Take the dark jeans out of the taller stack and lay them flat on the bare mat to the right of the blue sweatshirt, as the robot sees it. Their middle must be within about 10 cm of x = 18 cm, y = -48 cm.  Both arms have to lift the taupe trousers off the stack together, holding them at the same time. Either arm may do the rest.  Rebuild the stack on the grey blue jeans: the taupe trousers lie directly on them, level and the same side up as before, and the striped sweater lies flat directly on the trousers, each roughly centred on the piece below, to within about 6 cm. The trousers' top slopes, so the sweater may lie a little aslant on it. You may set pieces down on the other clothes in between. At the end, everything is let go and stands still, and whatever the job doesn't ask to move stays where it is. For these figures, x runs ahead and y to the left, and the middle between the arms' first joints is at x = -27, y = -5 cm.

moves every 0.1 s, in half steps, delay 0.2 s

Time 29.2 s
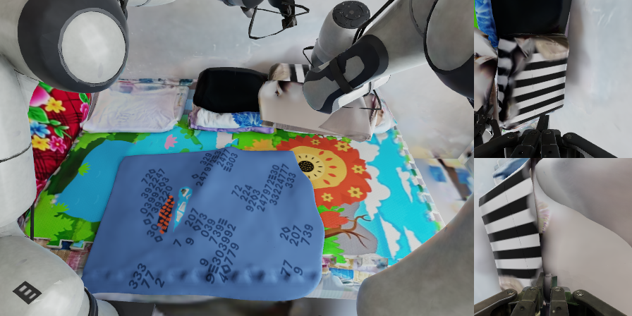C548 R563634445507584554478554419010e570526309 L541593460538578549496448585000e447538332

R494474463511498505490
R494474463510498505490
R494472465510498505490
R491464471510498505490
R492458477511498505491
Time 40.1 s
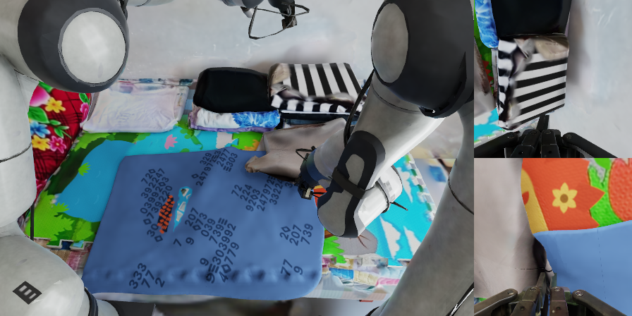C548 R548679387486590540482538409009e561529315 L541593460538578549496448585000e447538332

R498544482490502495491
R498544482490502495491
R498544482490502495491
R498544482490502495491
R498542482490502495491
R498542482490502495491
R498542482490502495491
R498542482490502495491
R498540482490502495491
R498538482492502497491
R500536484492502497491
R500536484492502497491
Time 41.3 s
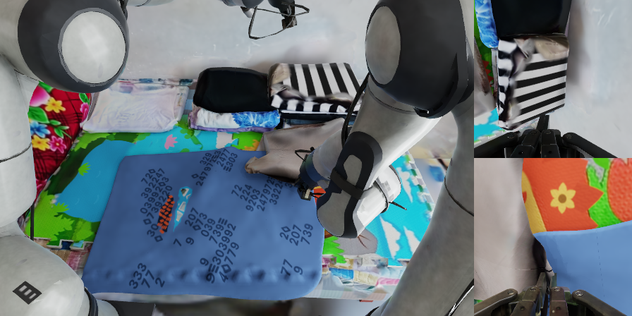C548 R548680387487591540482537409009e560530315 L541593460538578549496448585000e447538332

R500534484492502497491
R500534484492502497491
R500534484492502497491
R500534484492502497491
R500534484492502497491
R500532484492502497491
R500532484492502497491
R500532484492502497491
R500532484492502497491
R500532484492502497491
R500532484492502497491
R500532484492502497491
R500530484492502497491
R500530484492502497491
R500530484492502497491
R500528484492502497491
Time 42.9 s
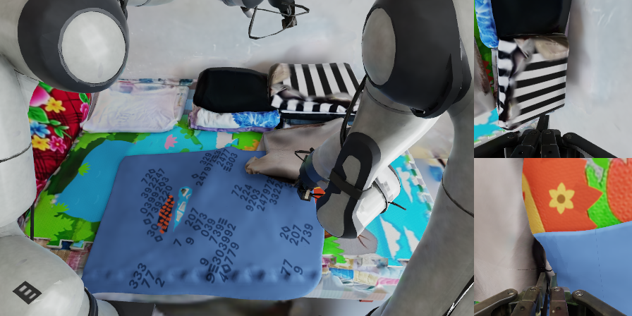C548 R548681387487591539482537409009e559530316 L541593460538578549496448585000e447538332

R500526484492502497491
R500526484492502497491
R500526484492502497491
R500526484492502497521 L500500500500500500530
R500526484492500497521 L500500500500500500530
R500526484494500497521 L500500500500500500529
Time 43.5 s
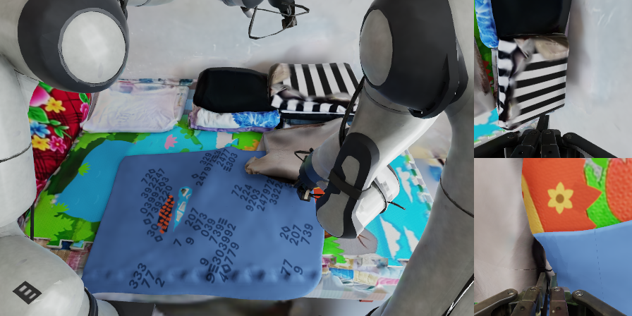C548 R548681387487591539482537409009e558531317 L541593460538578549496448585000e447538332

R497518490496500498510 L500500500500500500517
R496504500 L500500500500500500505
R497492508
R499488508
R499490506
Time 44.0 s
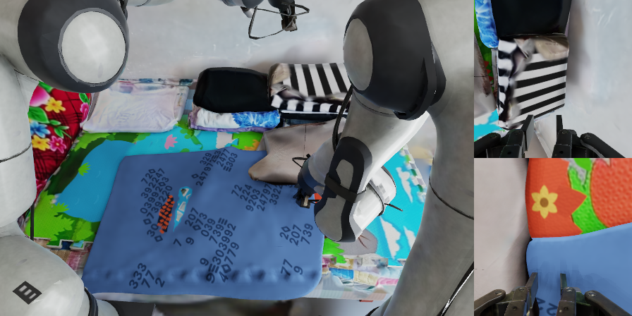C548 R548686384489593536482533407030e556532319 L541593460538578549496448585030e447538332

R500492502
R500492500
R500492500
R500492500
R500488500 L499508494
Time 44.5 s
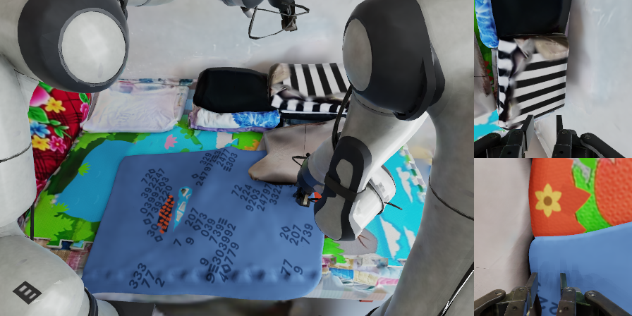C548 R548685385489593536482534408030e556532318 L541593460538578549496448585030e447538332

R500484498 L497514488498500502500
R500470498 L493532475496500502507
R500458498498502500500 L490546461494500501507
R505446494496502498500 L486560444492502501512
R507442491494502497500 L481566430492502501506
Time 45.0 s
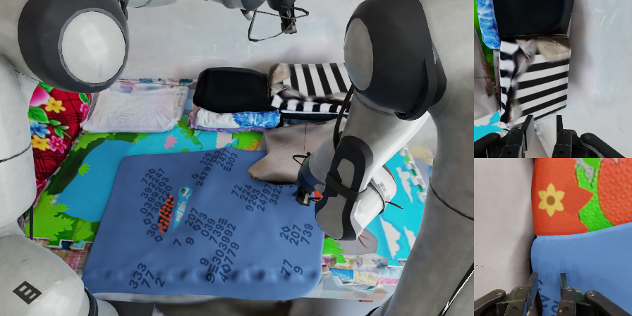C548 R548684386489592537482535408030e557532317 L541595459537579549497449586033e446538332

R505444487494502497500 L478554429492502501505
R508448483494502497500 L472552423490502499505
R514454479492502497500 L469552418490502499500
R517460474492500497500 L467556414488502499500
R515470473492500499500 L469540430490502499500
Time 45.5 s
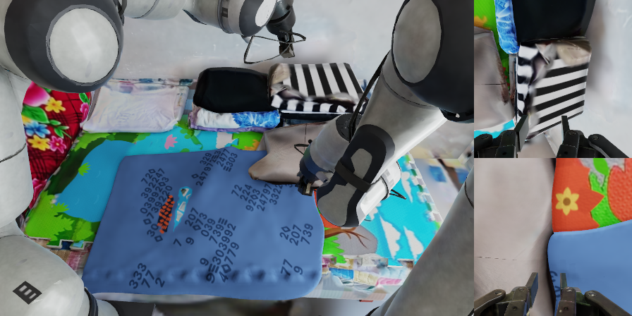C548 R549676388491593536482534408030e564526309 L540608451537581545499452588044e446536330

R519472474492500499507 L470540428490502499500
R523476472492500497507 L470542424490502499500
R527476473490498497507 L469552416490502501500
R521480472492498497500 L473538431492502499500
R516482467490496499500 L472540429492502499500
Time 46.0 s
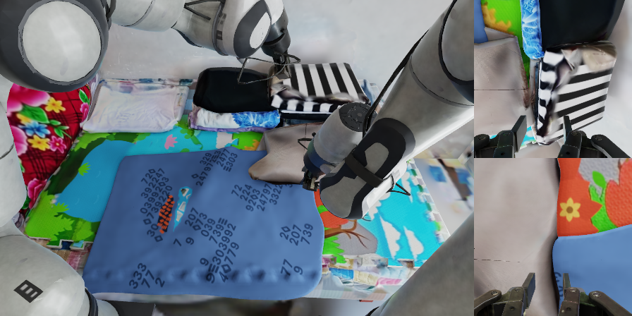C548 R553672388494594534481533407037e570523302 L538619441537584540500456590047e444533326

R516484466490496499500 L470542426492502499500
R524484468490498499500 L467550418490502501500
R517486472492498499500 L471534432492502499500
R519486472492498499507 L469536432492502499500
R525486473492496499507 L469540430492502499500
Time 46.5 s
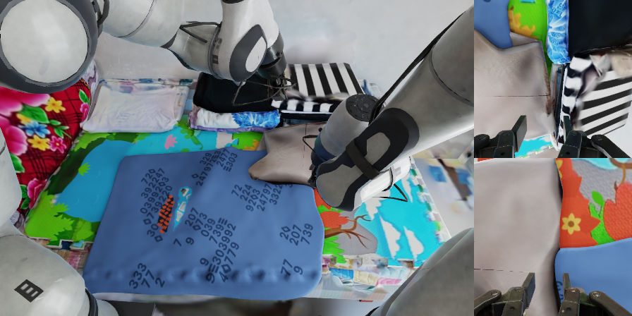C548 R557669387497595531481530406037e574522297 L535630430537586536503461592047e443531324

R533484473492496497506 L466550424490502501500
R529484475494496499500 L471536436492500501500
R531486475494496497500 L470540438492500501500
R535488476492496497500 L470544438492500499500
R539492472492496497500 L469554432492500499500
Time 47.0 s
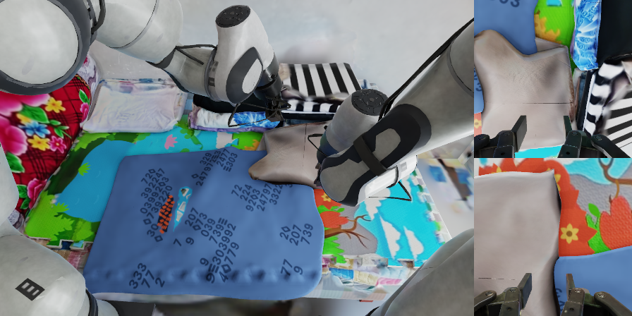C548 R561668386498596529481528406044e577521294 L533640420537588531505465594047e442530322

R531492475494494497500 L472540445
R535494478494494497500 L471546449494500499500
R539498476492494497500 L471552449
R545500475490496495500 L472564447494500499500
R535498478492496497500 L476552457
